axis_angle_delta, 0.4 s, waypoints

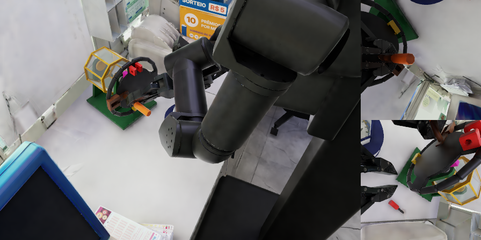R 357 -84 75, 67 20 -72, 29 -96 0, 26. L 403 64 144, 79 37 -49, 19 62 77, 14. Camera -21 596 847, 27 -58 -77, -90 -43 0

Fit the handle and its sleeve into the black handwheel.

right position: 0.0 0.0 0.0; rotation: -0.46 -0.88 0.08 0.3; gripper: 2.6
left position: 0.2 0.5 0.0; rotation: 0.83 -0.13 -0.55 0.4; gripper: 0.0
